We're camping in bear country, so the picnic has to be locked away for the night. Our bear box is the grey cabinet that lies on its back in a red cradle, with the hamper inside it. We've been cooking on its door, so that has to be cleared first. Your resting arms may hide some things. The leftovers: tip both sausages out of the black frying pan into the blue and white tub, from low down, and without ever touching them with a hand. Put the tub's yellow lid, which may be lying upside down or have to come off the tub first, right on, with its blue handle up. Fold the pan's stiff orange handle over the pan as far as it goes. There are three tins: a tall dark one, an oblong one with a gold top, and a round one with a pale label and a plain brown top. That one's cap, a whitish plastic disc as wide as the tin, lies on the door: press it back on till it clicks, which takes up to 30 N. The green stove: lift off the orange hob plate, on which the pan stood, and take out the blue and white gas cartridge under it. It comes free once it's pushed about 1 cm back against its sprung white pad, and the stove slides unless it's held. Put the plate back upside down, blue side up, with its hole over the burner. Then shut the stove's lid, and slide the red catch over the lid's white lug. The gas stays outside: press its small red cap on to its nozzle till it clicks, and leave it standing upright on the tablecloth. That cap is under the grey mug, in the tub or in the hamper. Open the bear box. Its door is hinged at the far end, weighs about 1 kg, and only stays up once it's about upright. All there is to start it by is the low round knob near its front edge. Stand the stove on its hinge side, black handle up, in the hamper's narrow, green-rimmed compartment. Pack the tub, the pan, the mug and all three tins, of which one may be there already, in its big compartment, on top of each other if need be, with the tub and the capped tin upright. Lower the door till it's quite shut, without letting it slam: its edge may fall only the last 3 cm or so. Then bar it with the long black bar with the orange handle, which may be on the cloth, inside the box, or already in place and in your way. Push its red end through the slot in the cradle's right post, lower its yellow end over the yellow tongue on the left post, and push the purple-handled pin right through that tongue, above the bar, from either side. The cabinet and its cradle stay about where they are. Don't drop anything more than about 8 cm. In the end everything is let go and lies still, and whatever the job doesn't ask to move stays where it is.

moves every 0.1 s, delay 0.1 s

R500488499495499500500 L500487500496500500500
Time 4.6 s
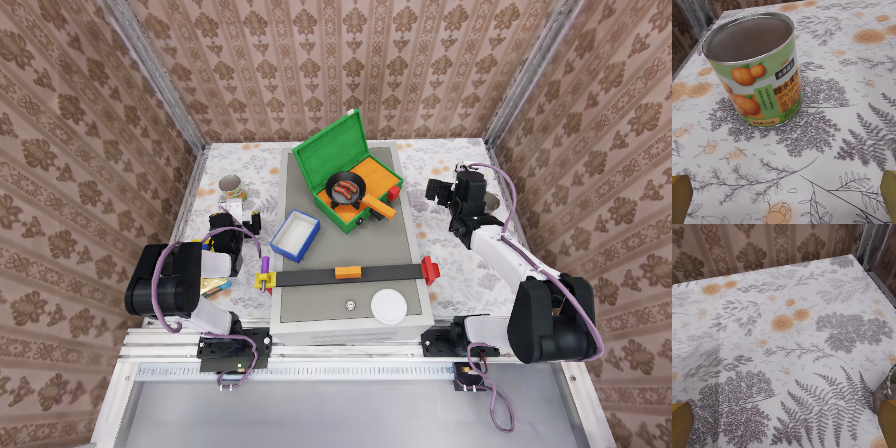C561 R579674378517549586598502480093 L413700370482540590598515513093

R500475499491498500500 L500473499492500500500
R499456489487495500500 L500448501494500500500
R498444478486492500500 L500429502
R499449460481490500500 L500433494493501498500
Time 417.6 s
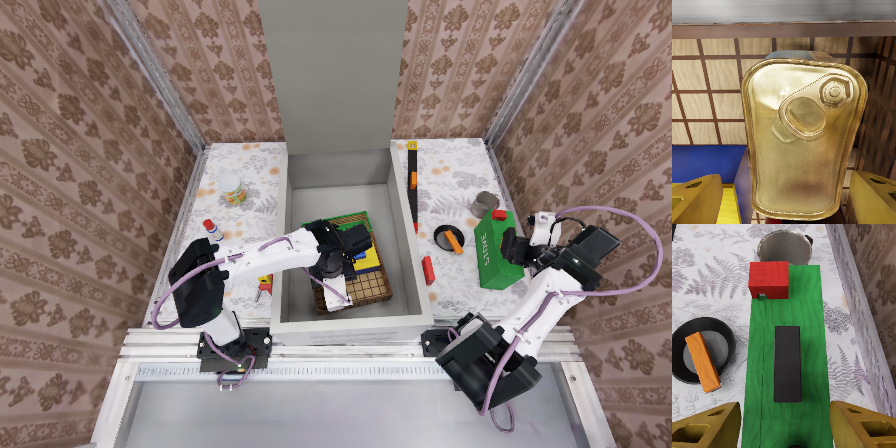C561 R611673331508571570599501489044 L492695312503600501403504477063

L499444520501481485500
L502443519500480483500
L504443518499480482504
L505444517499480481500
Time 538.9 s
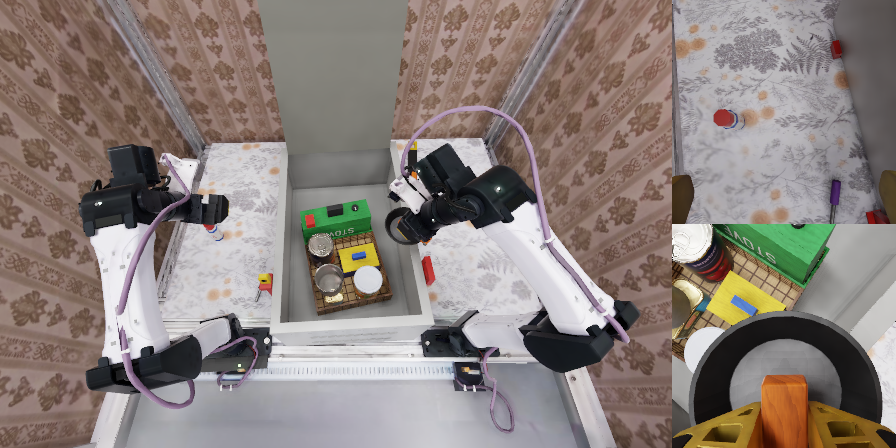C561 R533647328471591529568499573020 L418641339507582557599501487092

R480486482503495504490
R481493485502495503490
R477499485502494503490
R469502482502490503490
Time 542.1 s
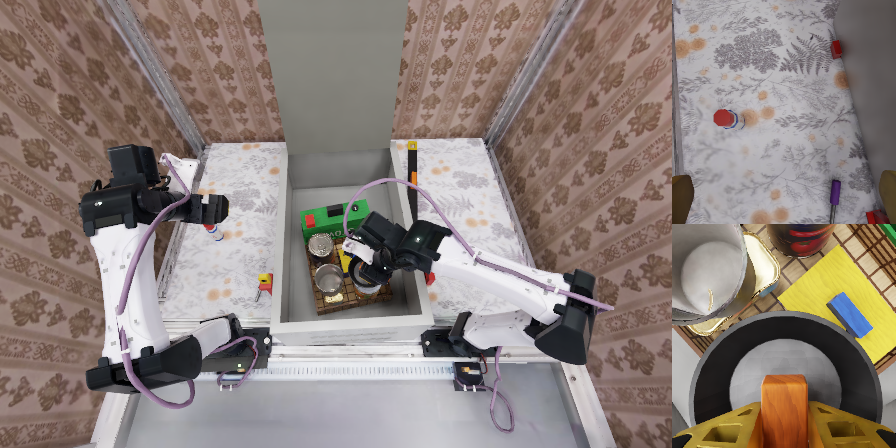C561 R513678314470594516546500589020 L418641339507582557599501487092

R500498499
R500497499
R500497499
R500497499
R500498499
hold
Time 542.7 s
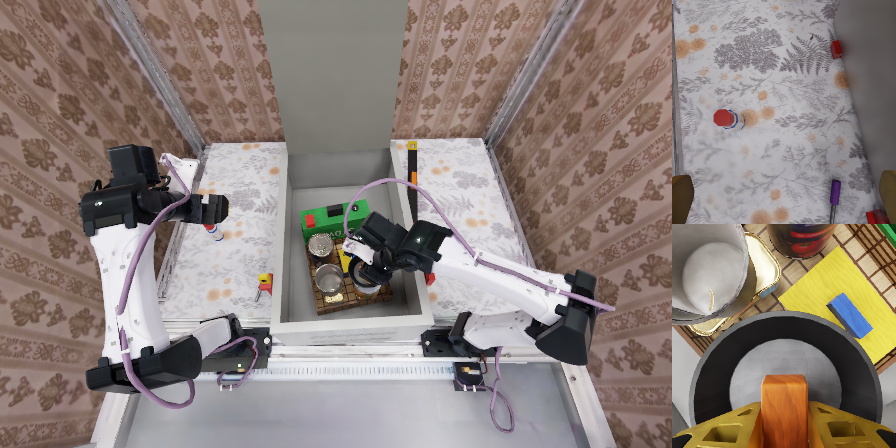C561 R513678313469594516545500589020 L418641339507582557599501487092

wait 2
R500503500
R500506500500500501490
R500510501
R500512501
R498510502
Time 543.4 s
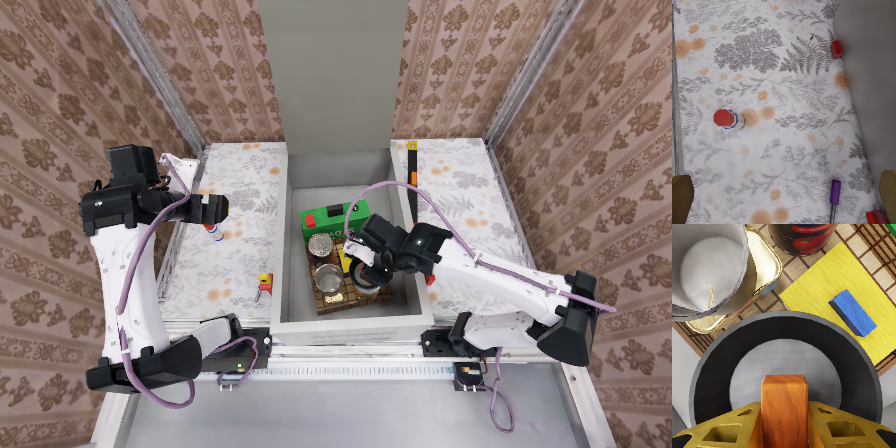C561 R514680313469594516545500589020 L418641339507582557599501487092

R498508502
R498508502
R498507502
R498507502
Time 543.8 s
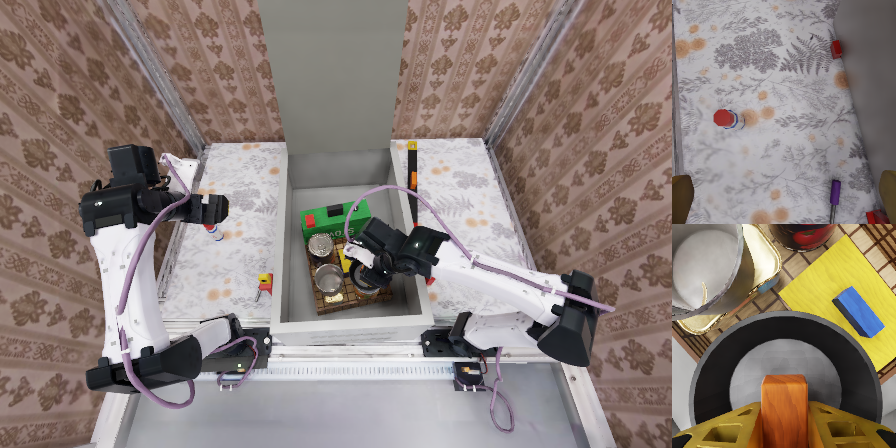C561 R514683313469594516545500589020 L418641339507582557599501487092

R498506502
R498505502
R499503501
R499502501
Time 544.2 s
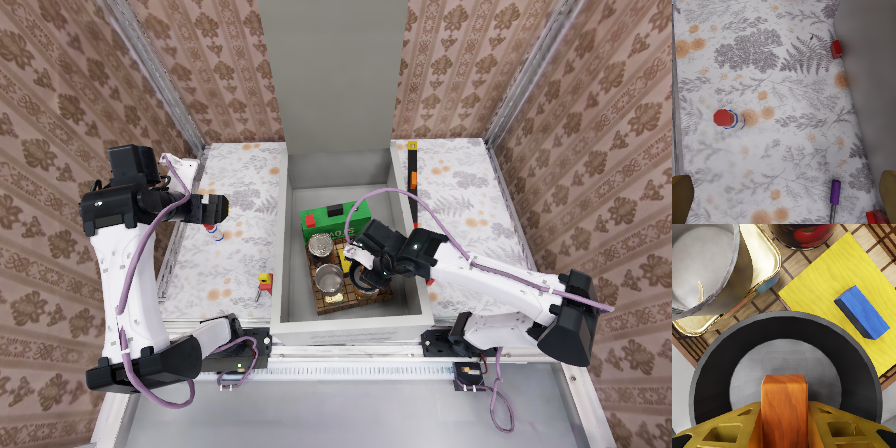C561 R514684313469594516545500589020 L418641339507582557599501487092

R499502501
R500502501
R499502501
hold
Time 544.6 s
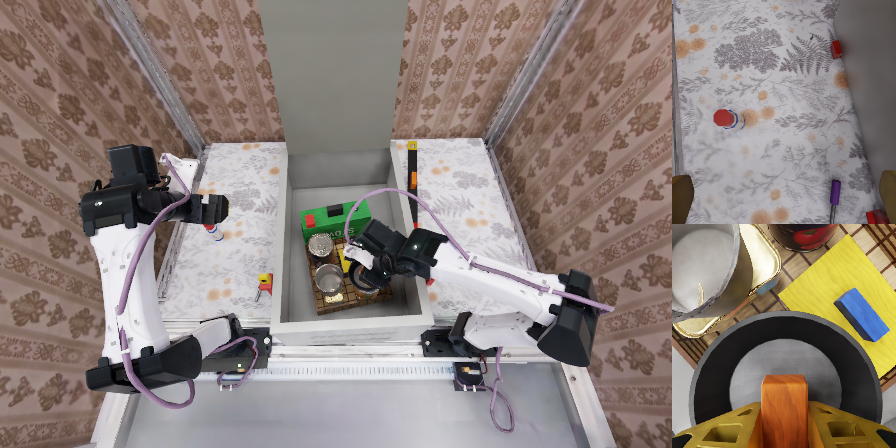C561 R513684313468593516545500589020 L418641339507582557599501487092

hold
hold
hold
hold
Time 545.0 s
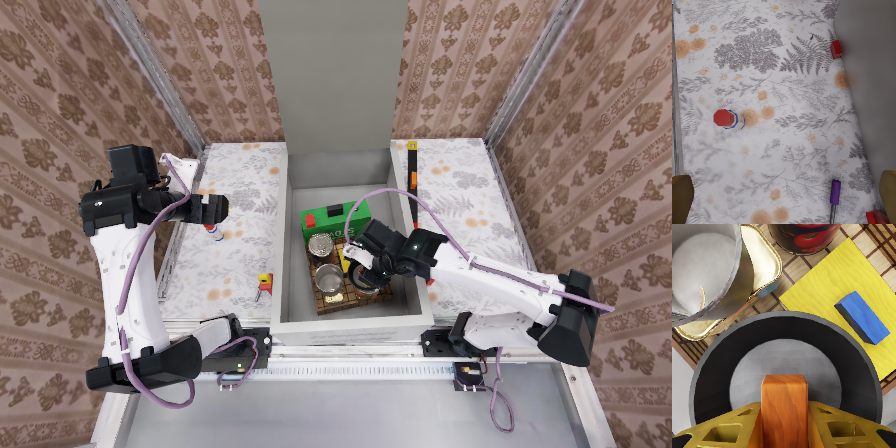C561 R513684313468593516545500589020 L418641339507582557599501487092

R501502499
hold
R500500499
R500498499
R500498499499500500514
R500498500500500500514
R500498500500500500513
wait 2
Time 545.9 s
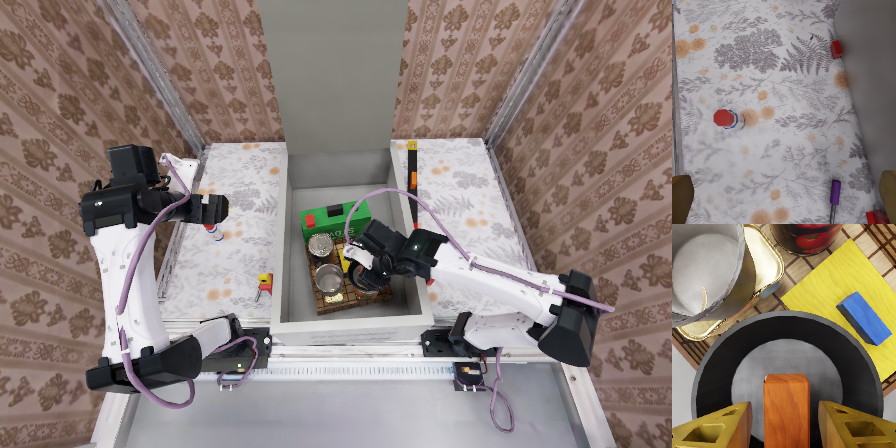C561 R513684313467593516545501589033 L418641339507582557599501487092

hold
R501494500 L504495508504504495500
R501490500499500499500 L508491516508508491500
R501484500499500498500 L515483527512512488493
R501478500499500497500 L520478538515515486493
R501482500499500497500 L517479534513513489500
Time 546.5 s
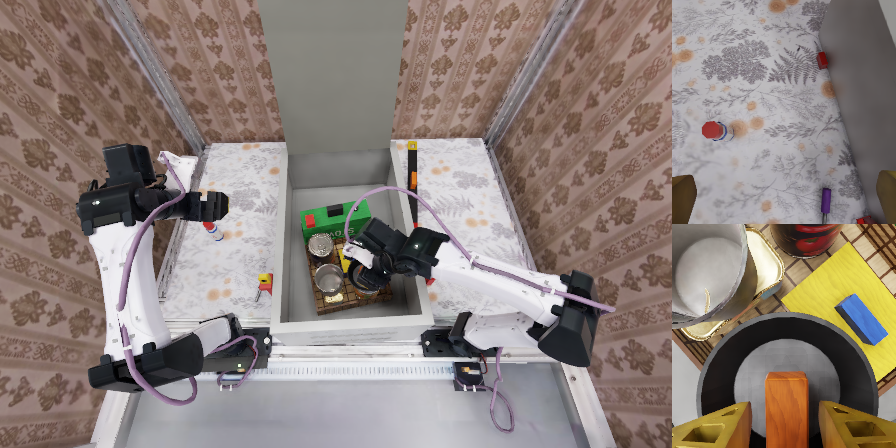C561 R512682313467593516545501589033 L420640342516579560598493482088

R506479499499502495500 L518474536515514489494
R510474499499504493500 L519469537517514488494
R509476501499504494500 L515473531515512490500
R515474503501507494513 L515474530515512490495
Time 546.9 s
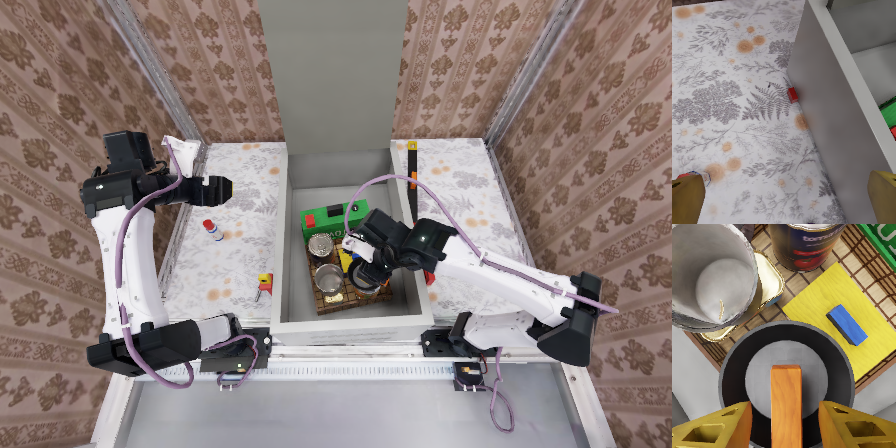C561 R512673314465592517545500589033 L425636351532570564594485470081

R524474505503511492513 L516474530514512489495
R527469508504513493507 L516472532515512489500
R531464511506514495512 L517472533515512488494
R535463512507515495511 L518472532515512488494
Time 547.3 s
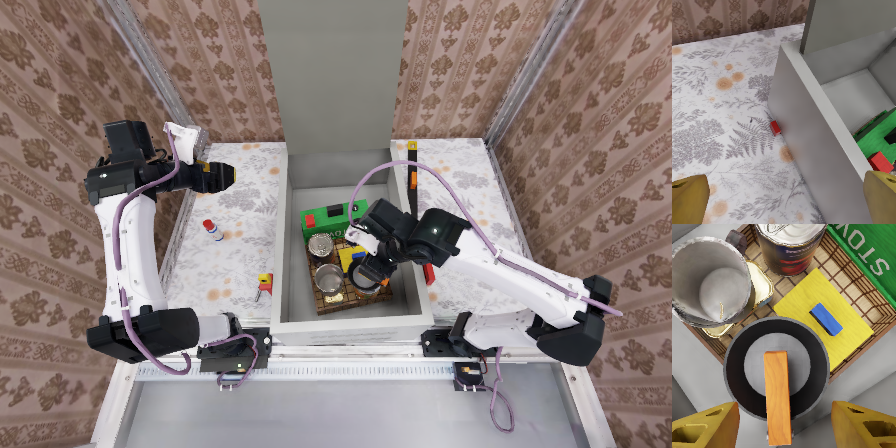C561 R514664315468592521549497587049 L429631359544560567589479460075

R537462512507515496505 L519470531515512488500
R541464513507516498510 L519469532515513487495
R545469515506517499510 L521469532515514487495
R547474515505517499505 L521470530515513487500
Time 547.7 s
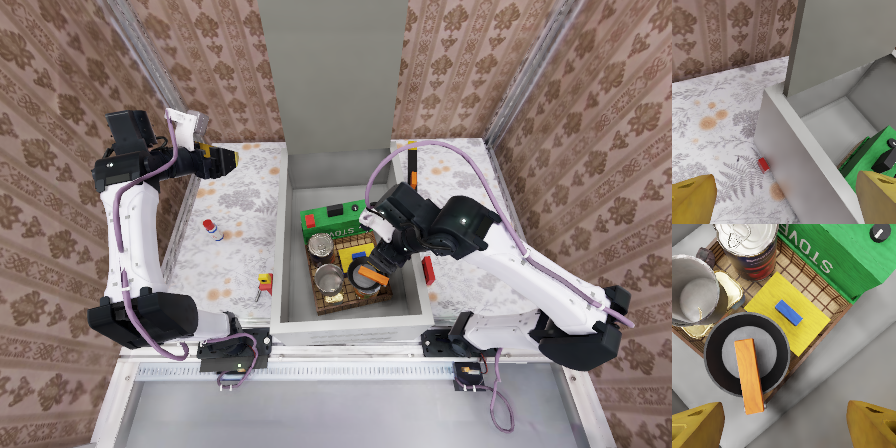C561 R522653319470590530559493581064 L432627368555548568583476450068

R547478516504516500527 L521470530515513487494
R547483517504516501527 L521469529515514487494
R546487516504514502513 L520470529514514487500
R543489514503513503500 L520470529514514487495
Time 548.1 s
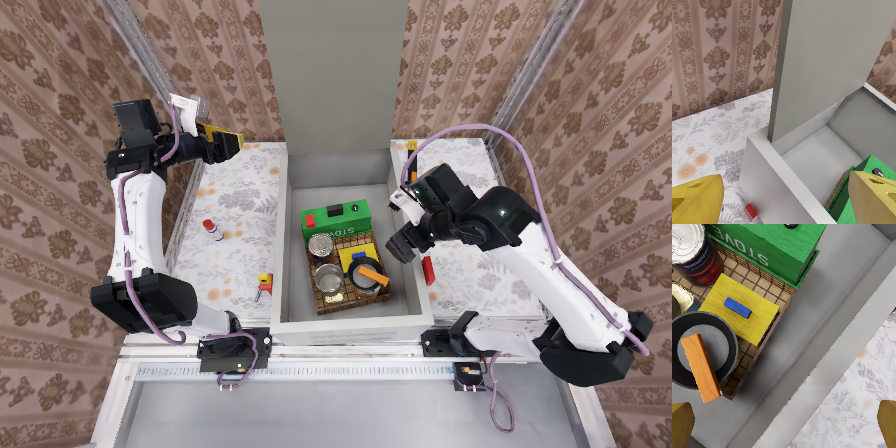C561 R537647326474588540574491567093 L437621377567533567574473439061

R541492513502511503500 L520469527515514487495
R538495513501510503500 L520468526515514488500
R536497513500510504500 L519468526515514488494
R535497514501510505500 L519468526515514488494
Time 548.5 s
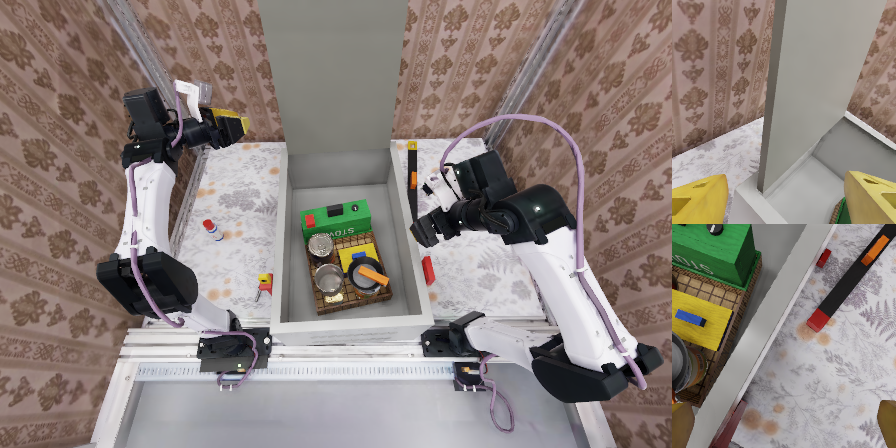C561 R551644333479586547585492553093 L442616385576518562564471429056

R533496514502510505500 L518470524514513489500
R532495515502510505500 L518470523513513489495
R528494515503509505500 L517471521512512491495
R524493516503508504500 L515474518511511492500
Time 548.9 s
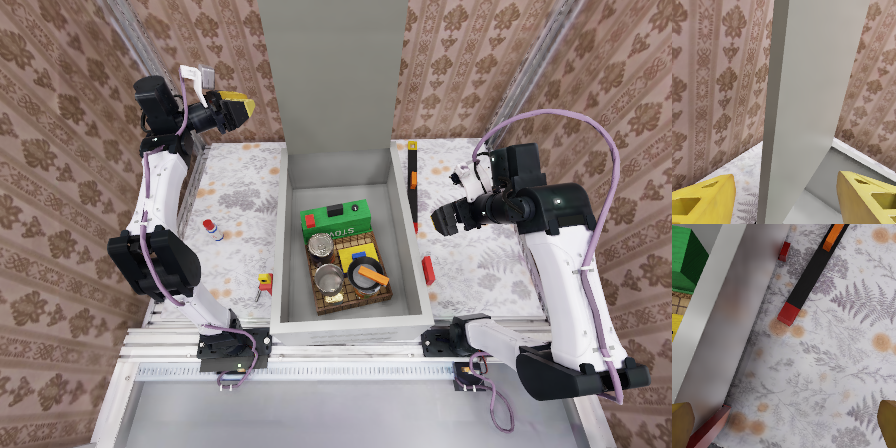C561 R564644337483585550592496538093 L446611394584503555553472420049

R519493516503506504500 L512478514509509493500
R512493515503504503500 L509484509507507495500
R511492515504503502500 L508486508506506496500
R509490514504503502500 L508489507504505497500
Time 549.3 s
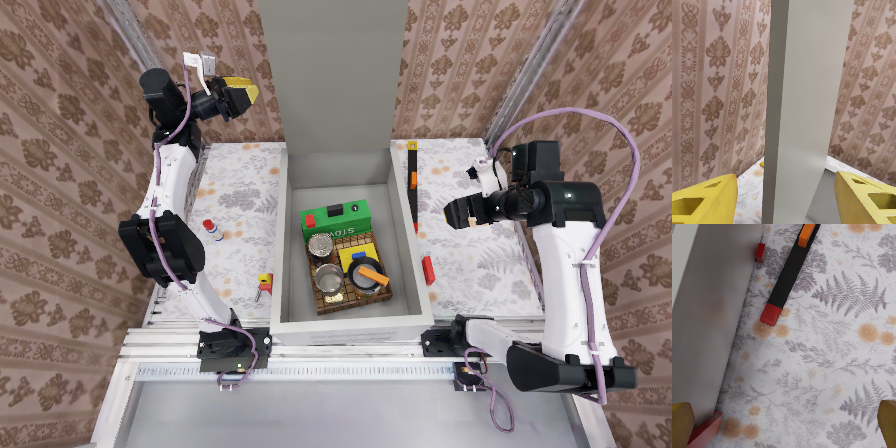C561 R571645339484585551595499530093 L449606399587494548545476414048

R510490514504503502500 L507491508503504497500
R509490513504503501500 L507495508502503497500
R509491512504503501500 L506497509502503497500
R508490512504503501500 L505498510501503497500
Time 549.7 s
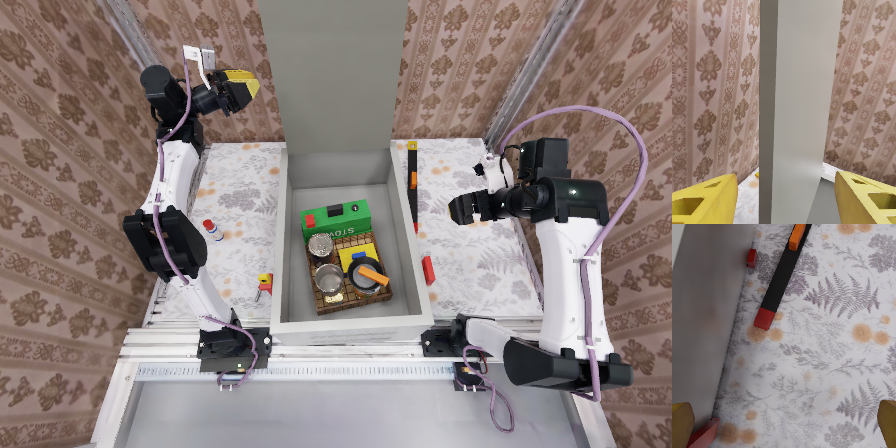C561 R574644341485584552596500526093 L451602400589490545542478412048

R509490513504503501500 L505498510501503498500
R507491512504502501500 L505499509501502498500
R505492511503501501500 L504500507
R503492509503500500500 L504501506
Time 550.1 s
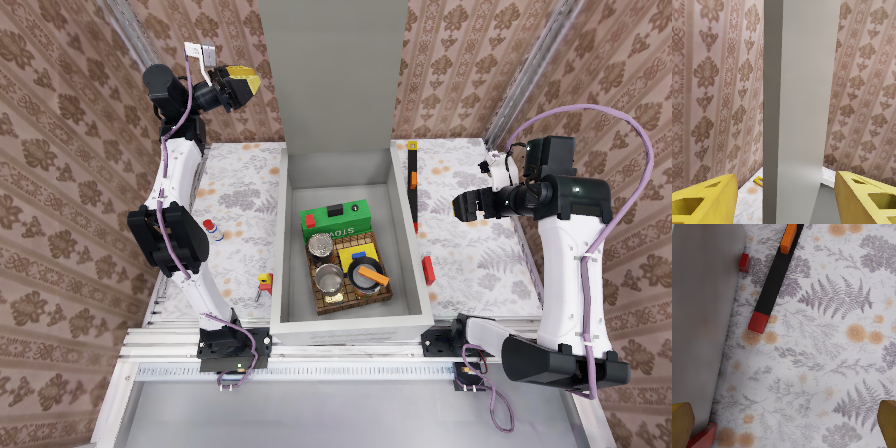C561 R576644342486584553597501523093 L451601401590488543540478411048

R502492509503500500500 L502502506
R502492508503500500500 L502503506
R502492508503500500500 L502503506
R501494507 L502503506
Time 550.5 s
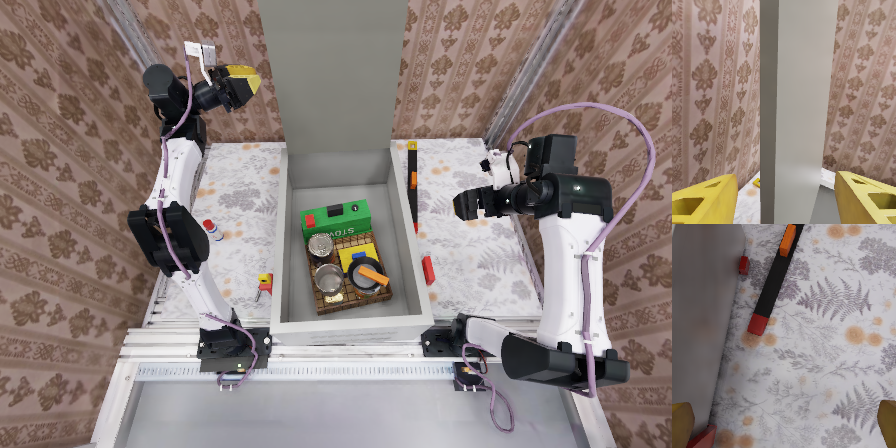C561 R577643343486583554597501523093 L451601401590488542539479411048

R501497504 L502504506
R500498502 L502502504
hold
L500498500
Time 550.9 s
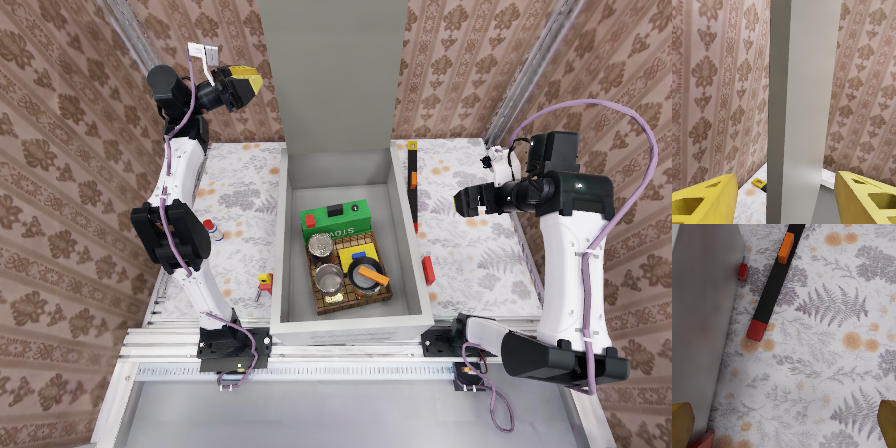C561 R577642344486582555597501523093 L452602403590488542539478410048

L499498500
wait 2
L504499502
L509498504499499500500
L516497508
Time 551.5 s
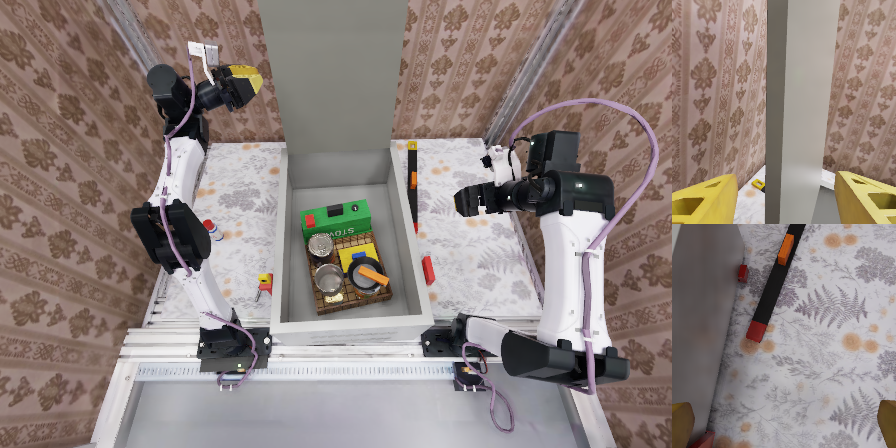C561 R577642344486582555597501523093 L453601402590487541538479410048

L520499513498498499500
L521504518496497499500
L518508520495497499500
L512509518494496500500
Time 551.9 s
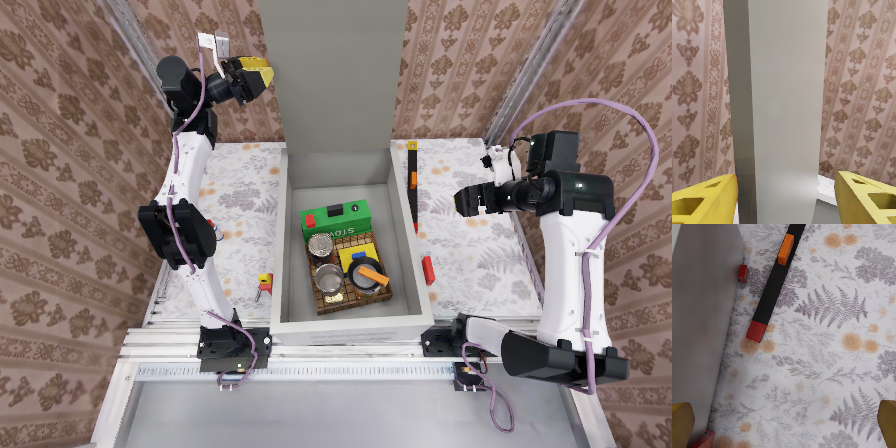C561 R577642344486582555597501523093 L460598403591486539536481409048

L512509516495497500500
L511509513495497500500
L507508513496497500500
L505508513497497501500
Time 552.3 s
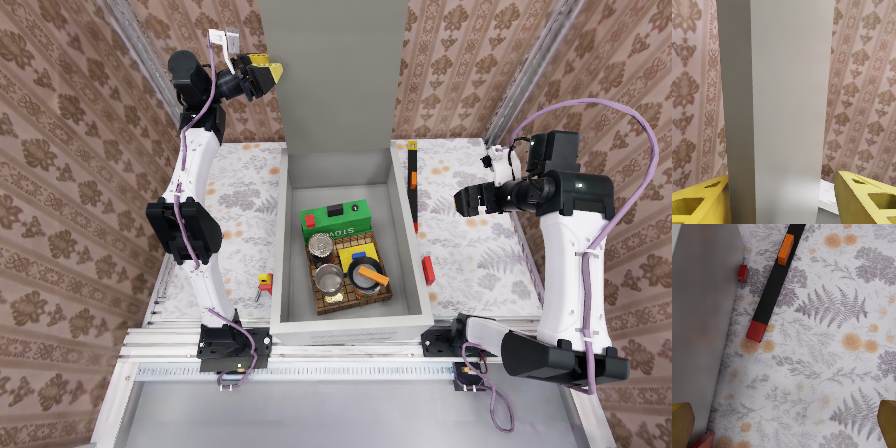C561 R577642344486582555597501523093 L465598406591486539536480409047

L505508513497497501500
L504508511497497501500
L504509511497497501482
L502509512498497501482
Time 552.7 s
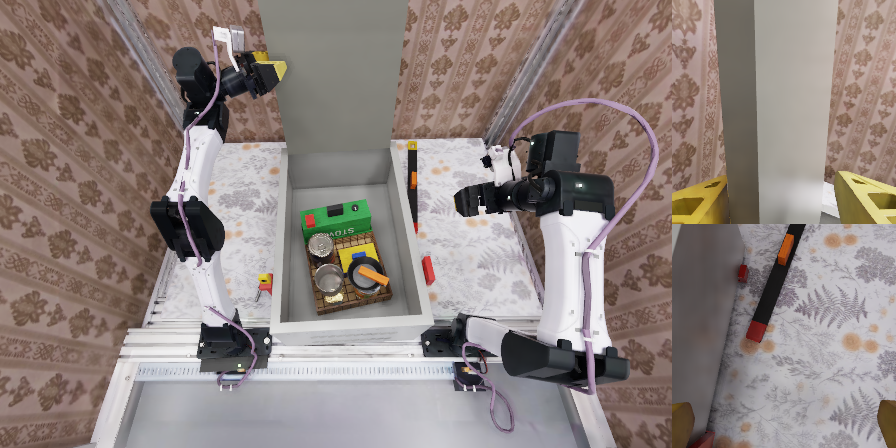C561 R577642344486582555597501523093 L467597407591486539536480409043

L501509511498497501491
L501508507
L501507505497499501500
L500507506497498501500
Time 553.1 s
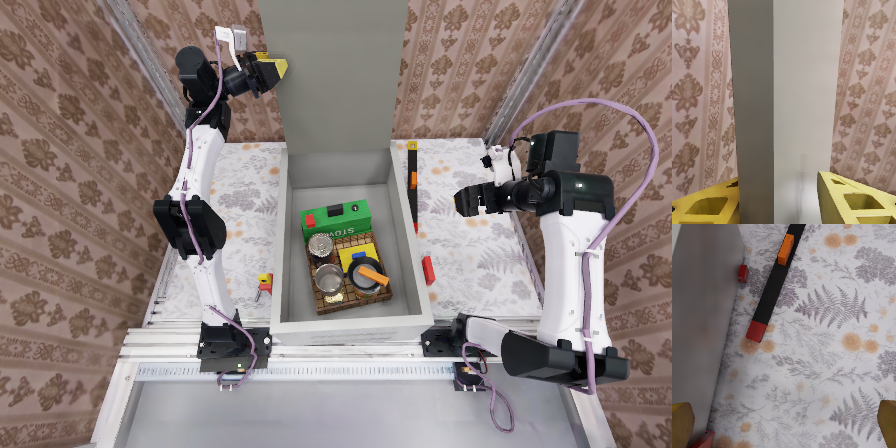C561 R577642344486582555597501523093 L467598409590486540537481409030

L499508506497498501500
L499510506497498501500
L500508506
L500507505
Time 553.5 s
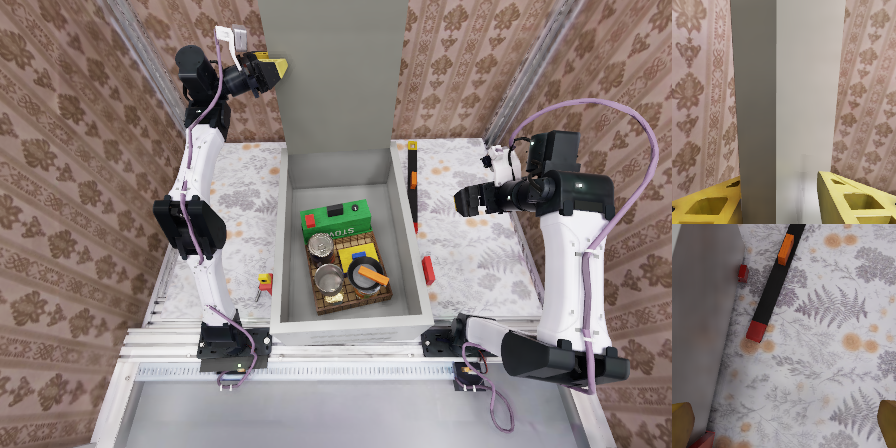C561 R577642344486582555597501523093 L467598409590486541538480410030

L500505504
L500503502
hold
hold
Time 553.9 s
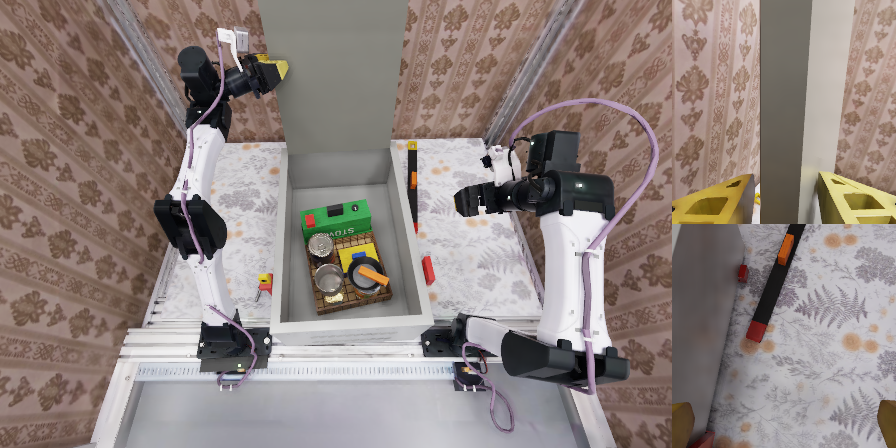C561 R577642344486582555597501523093 L467600411590488542539479410030

hold
L500499493505500502500
L500498487509500505500
L501496477513499507500
L501486465518498509500
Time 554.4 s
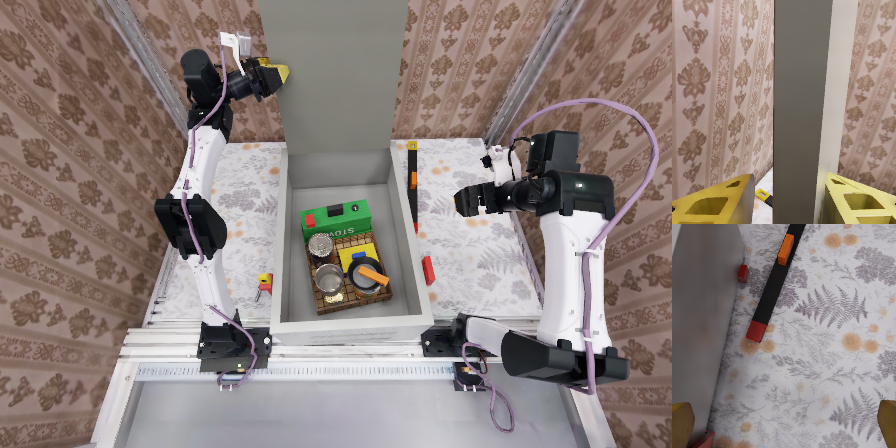C561 R577642344486582555597501523093 L467603411590489542540481410030

L501480456520498510500
L501472451523498510500
L501471449524499510500
L503472445525501511500
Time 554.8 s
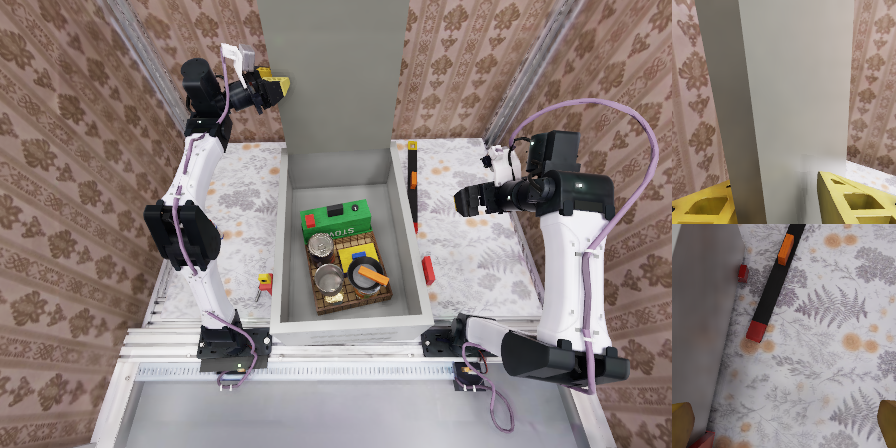C561 R577642344486582555597501523093 L467606405589493545545493411030

L504473443525503512500
L504475442526503512500
L505477442526504512500
L505481443525506511500
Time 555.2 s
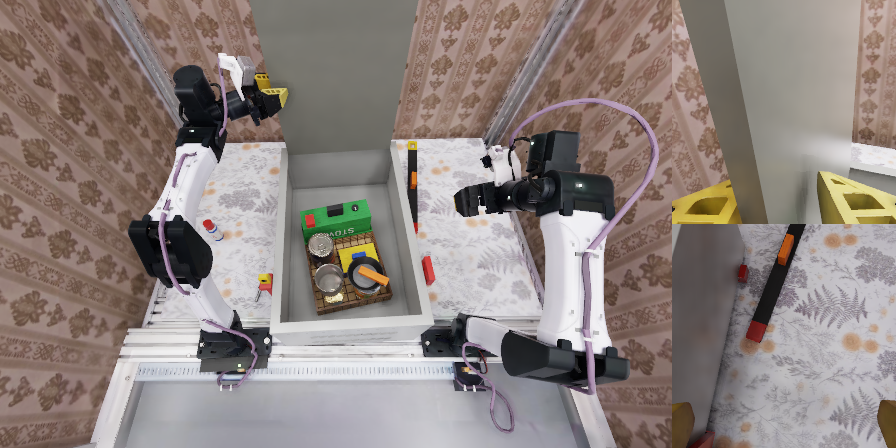C561 R577642344486582555597501523093 L467606395588496546547513412030

L505485445524507511500
L504492448523507511500
L503500448522507512500
L501503449524506512500
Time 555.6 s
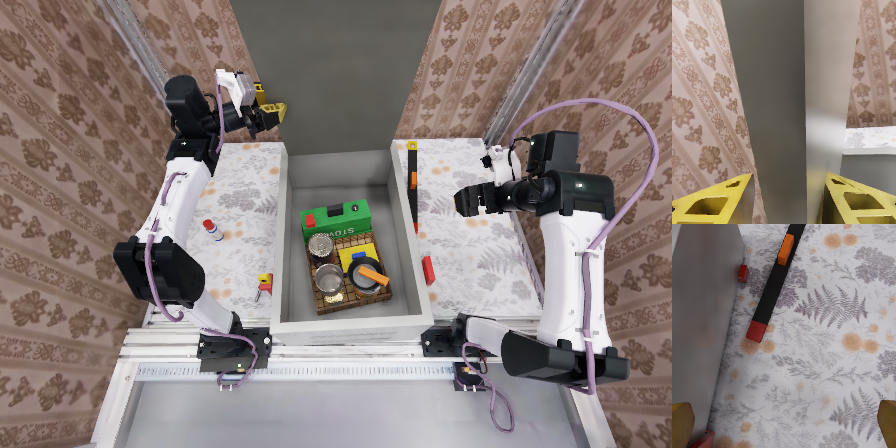C561 R577642344486582555597501523093 L468605382591497541540534415030

L500506449526505512500
L498509449527505512500
L497511451529504510500
L496512453530504509500
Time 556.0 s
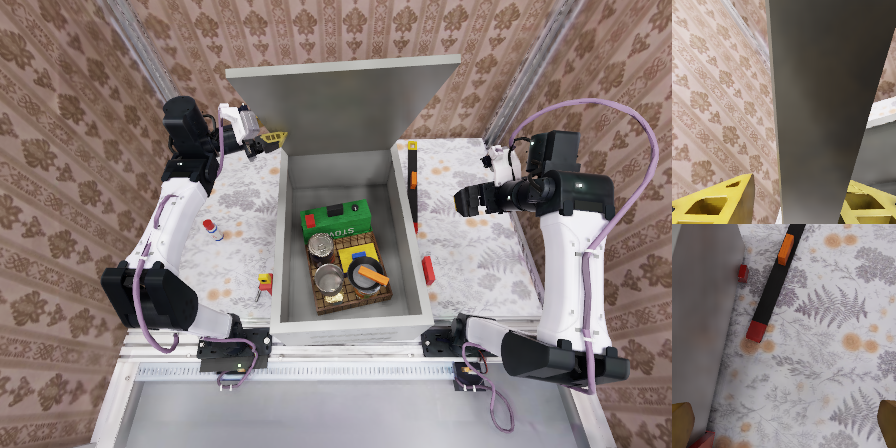C561 R577642344486582555597501523093 L469612368594501534528554420030

L495502467525501506500
L494499472529500506506
L492498473532499505506
L492495476529498504500
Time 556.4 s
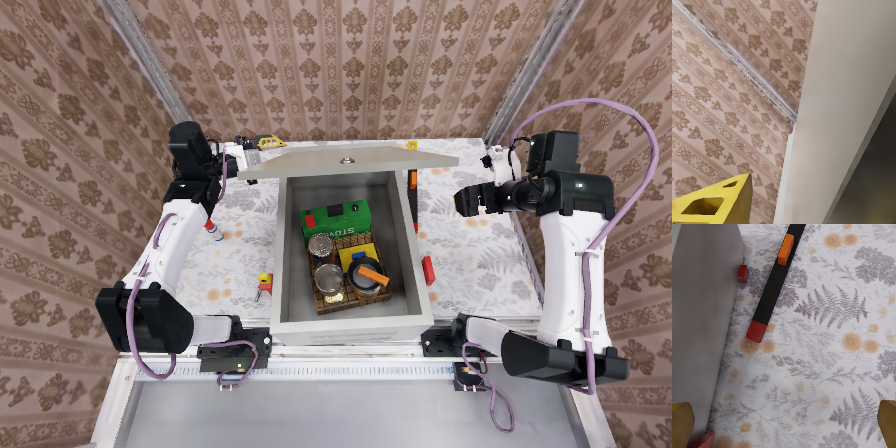C561 R577642344486582555597501523093 L470621357596503526518566427034

L491497475531498504500
L490493476536498504500
L489490479533497503500
L489489480532498503506
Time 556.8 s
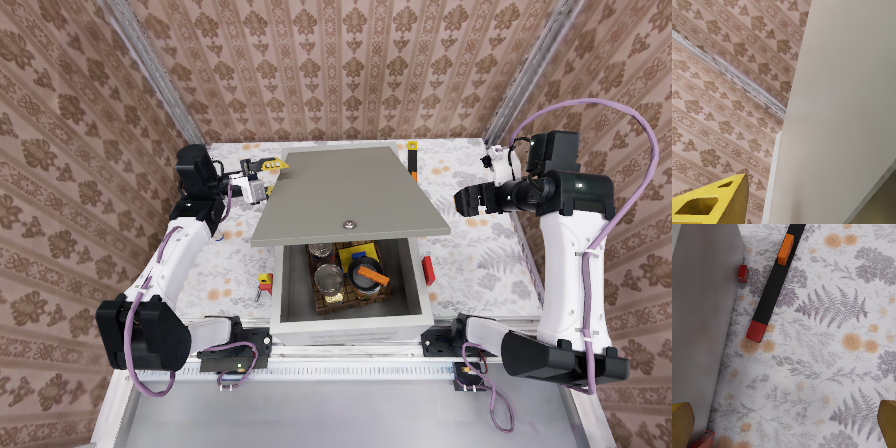C561 R577642344486582555597501523093 L470631350597504523512575435037

L489484483532498502505
L488483482531498502500
L488480483530498502500
L488473485528498501500
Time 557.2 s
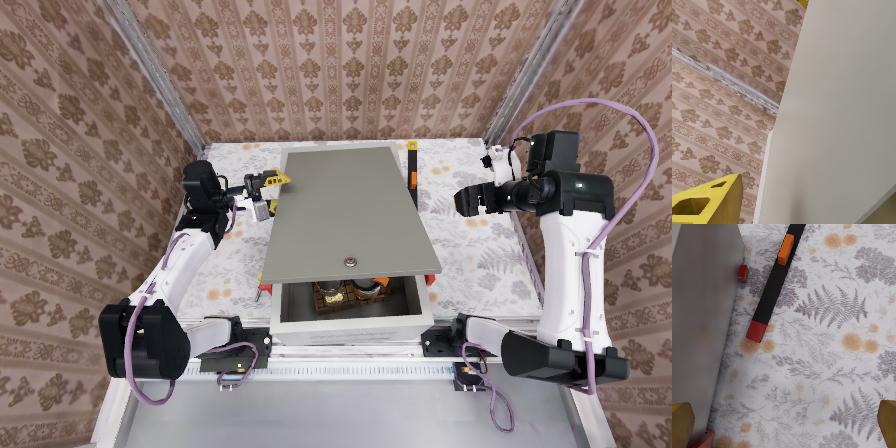C561 R577642344486582555597501523093 L470639347598504522509582443042

L488471487527498501500
L488469487525498500500
L488470486524498500500
L488471486524498500500
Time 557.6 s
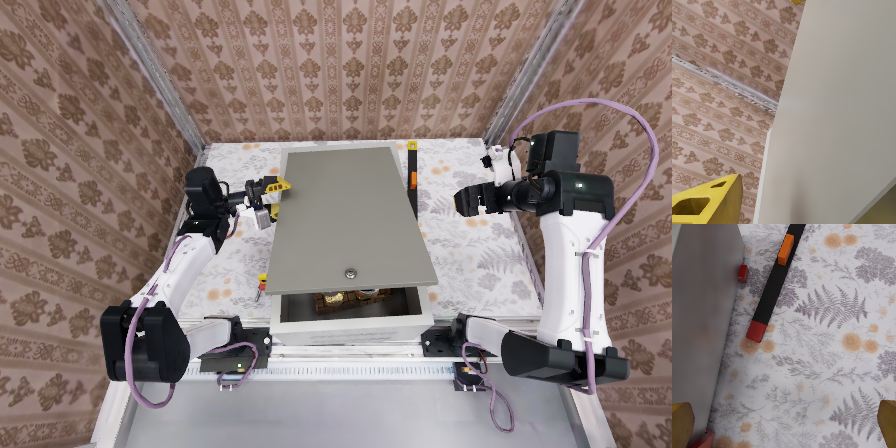C561 R577642344486582555597501523093 L470642345597505522508585448042

L489471485523499500500
L490470485523499500500
L490467486523500500500
L490464487522500499500
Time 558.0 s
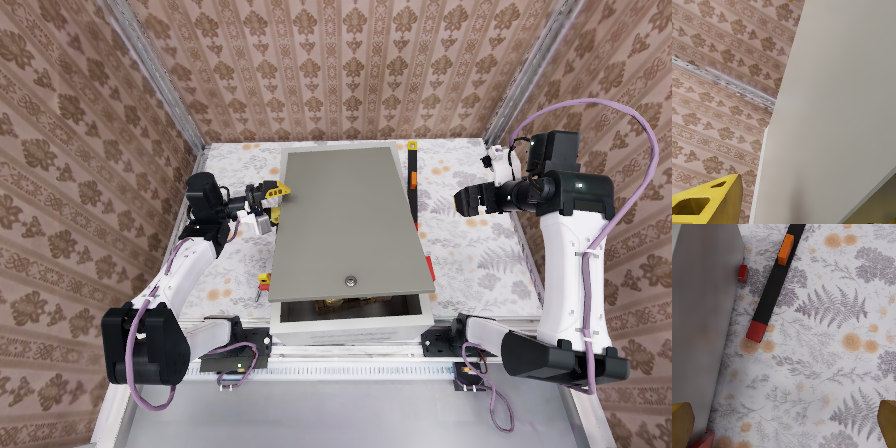C561 R577642344486582555597501523093 L469645344597505523507586450043

L491462488521500499500
L491462488521500499500
L491462488520500499500
L491462488520500499500
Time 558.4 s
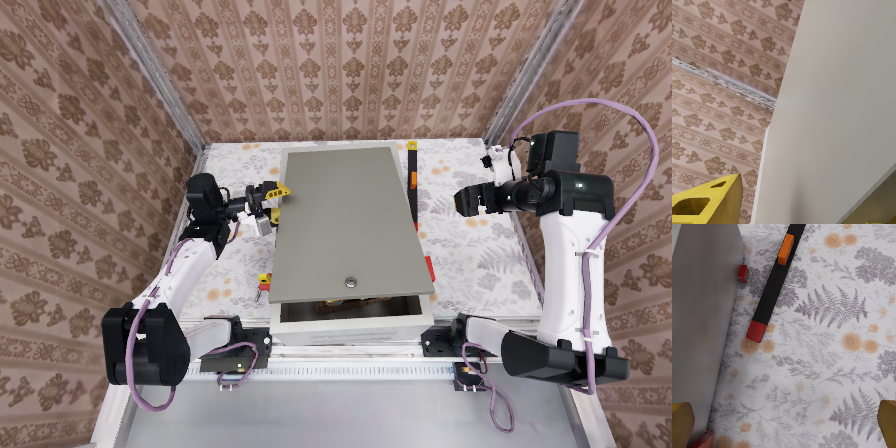C561 R577642344486582555597501523093 L469645344597505523507587452043

L492464488519500499500
L496468488517502499500
L500500500500500500500
L500500500
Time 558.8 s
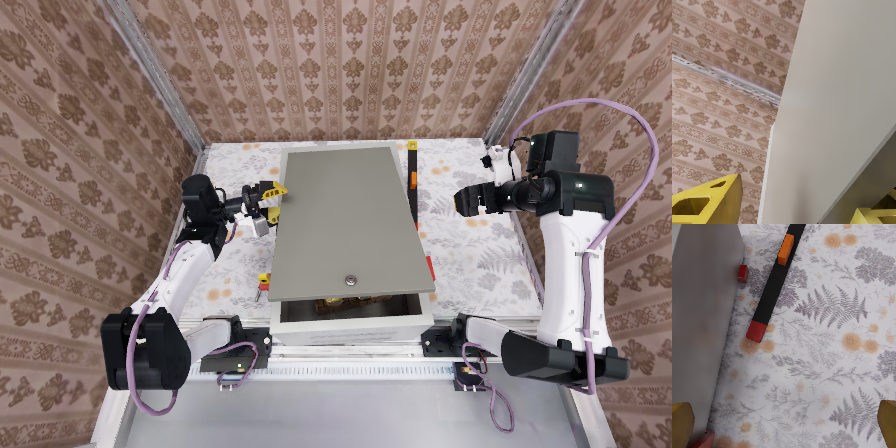C561 R577642344486582555597501523093 L467644344597504525508588454043

hold
hold
hold
L500498500
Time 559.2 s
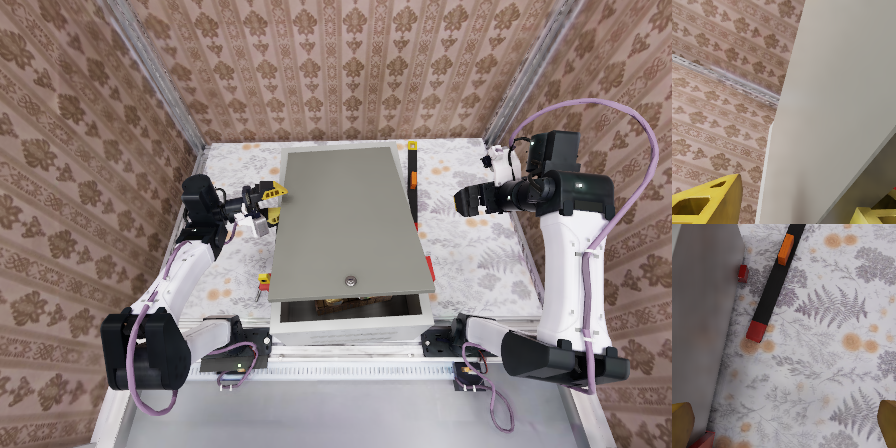C561 R577641344486582556597501523093 L467644344597504525508588453043

R490497495499496501500 L500498500
R479493489499492502500 L500498500
R467489483499488502493 L500498500
R460489477498485503493 L500498500
R461490474498485503500 L500498500
R462488472499486503494 L500498500
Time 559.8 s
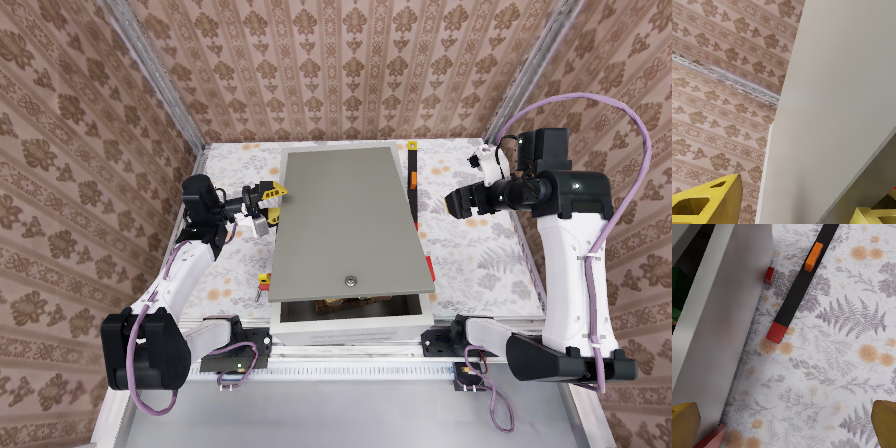C561 R567638342479582554593500536086 L467644344597505525508588453043

R461487470499486503494 L500498500
R464486470500487504500 L500498500
R466486470500488503495 L500498500
R466487471499488503495
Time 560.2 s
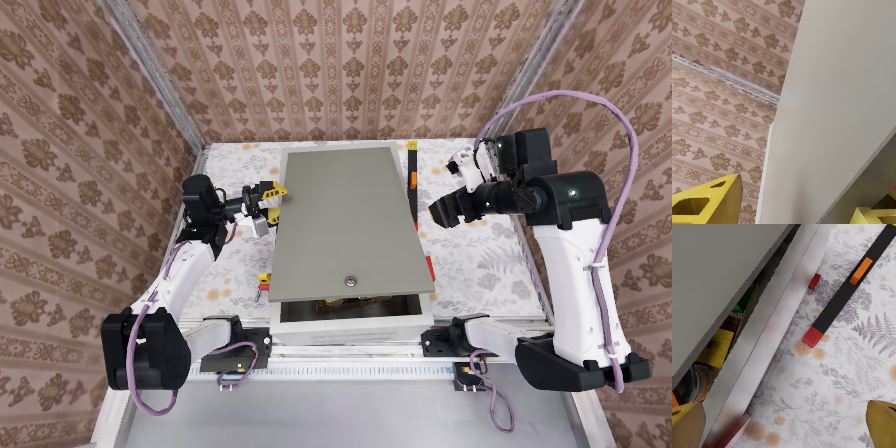C561 R554634336468581550585502553080 L467644344597504525508588453043

R468487472499489503500
R470488474499489502495
R470489476498488501495
R472491478498488500500
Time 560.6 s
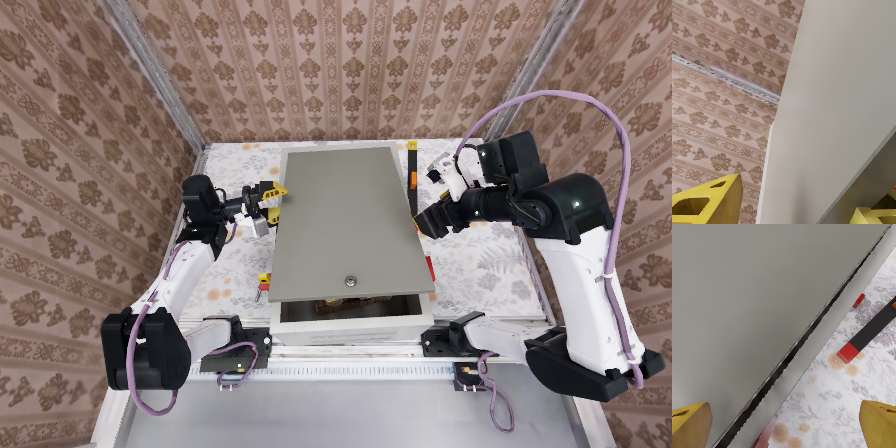C561 R541628328456578544574504568073 L467644344597504525508588453043

R472493478498487500494
R471496476497486500494
R479497480497489500500
R480497478497487501495
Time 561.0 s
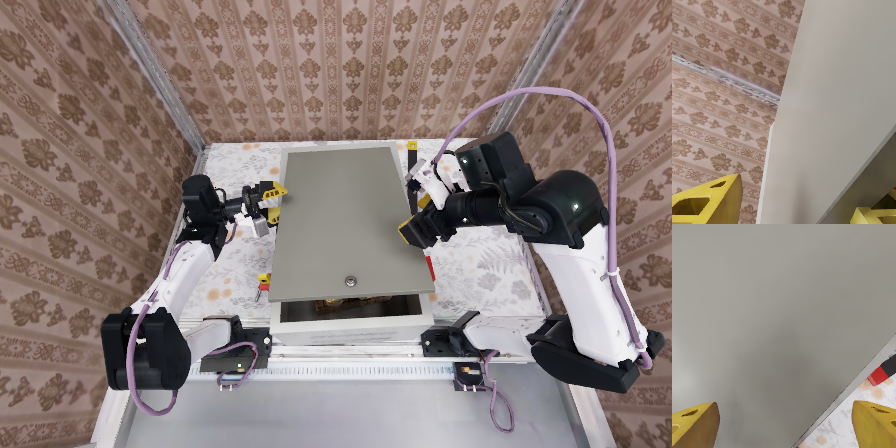C561 R530624320446577535559505580066 L467644344597504525508588453043

R479498475496484501495
R475498468496479502492
R475499466495477502494
R478501464495475502492
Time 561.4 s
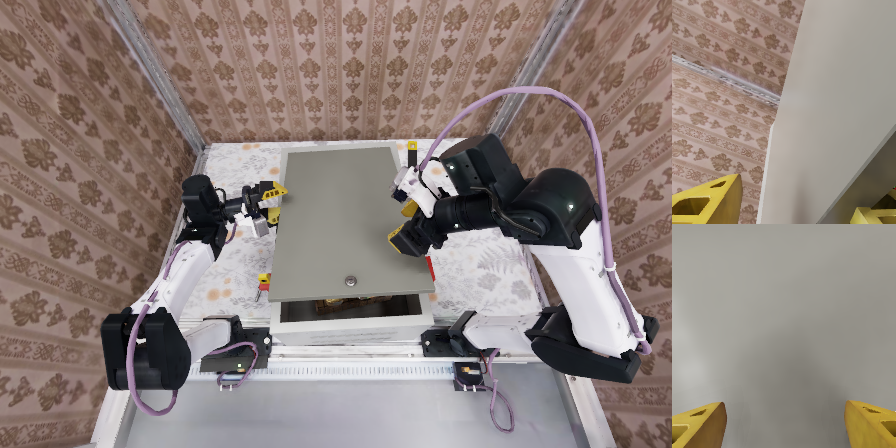C561 R523623314440576525546507589058 L467644344597504525508588453043

R480501463495475503494
R481502462495474503492
R483502463495474503494
R488503471495480502500
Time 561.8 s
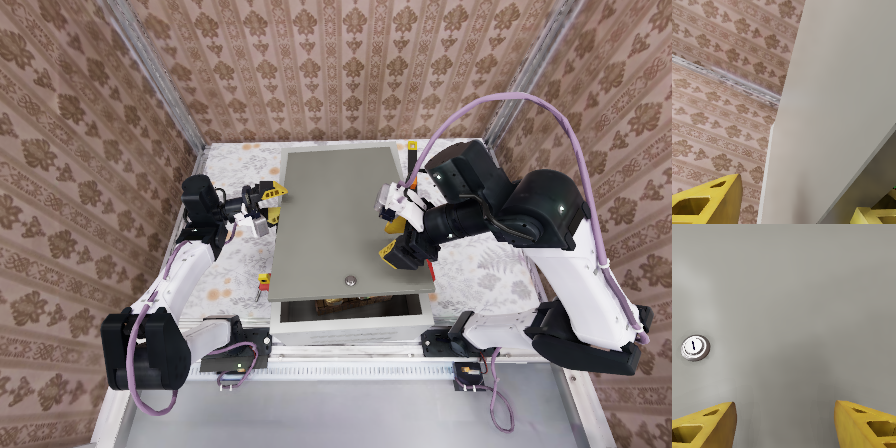C561 R516622304434575508524511596047 L467644344597504525508588454043

R490503474496483501494
R492503475496485501495
R492503476496485501500
R493503479496487501500
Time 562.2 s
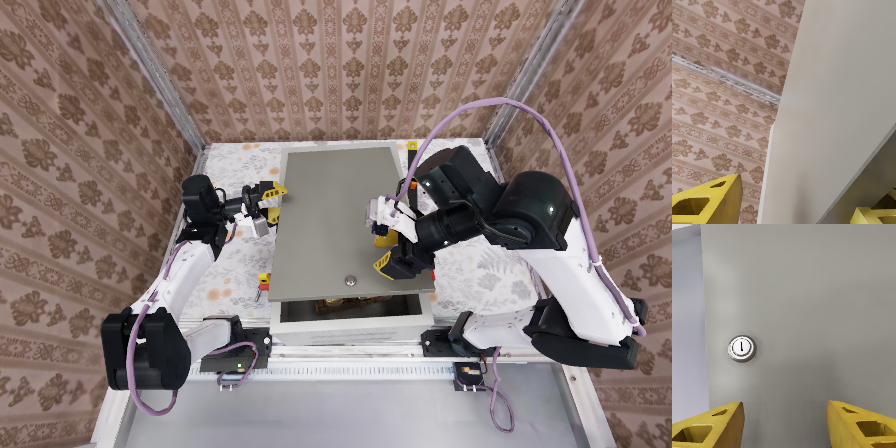C561 R512622298432573497509513599041 L467644344597504525508588454043

R495504483496489500500
R496504484496491500500
R497504485496491499500
R496504484496491499500
